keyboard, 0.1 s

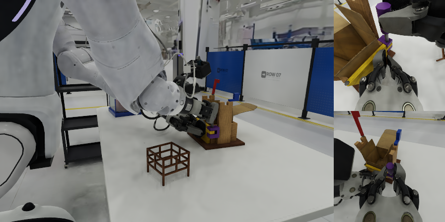R 129 155 610, 73 34 59, 61 4 -79, 18. L 106 225 638, 72 37 -58, -63 0 -78, 0. Camera 267, 0 24 97, 100 0 0

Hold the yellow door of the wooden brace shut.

R> f3 x18
